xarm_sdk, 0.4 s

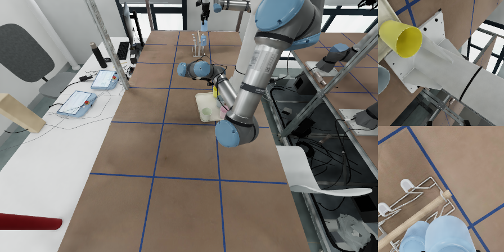R 280 -746 263, 0 0 -100, -55 -84 0, 63. L 203 174 268, -79 -42 -45, -11 -63 77, 41. Camera 377 1054 914, 3 -58 -82, -100 -4 -1
right.set_servo_cartesian([280.4, -746.3, 262.8, 179.9, 0.1, -33.2])
right.set_gripper_position(605)
left.set_servo_cartesian([203.4, 173.9, 268.5, 120.2, 26.7, -47.4])
left.set_gripper_position(398)

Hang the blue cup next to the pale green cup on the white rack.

right.set_servo_cartesian([280.6, -746.1, 262.7, 179.9, 0.1, -33.2])
right.set_gripper_position(384)
left.set_servo_cartesian([215.3, 286.5, 180.5, 145.9, 18.0, -51.1])
left.set_gripper_position(402)
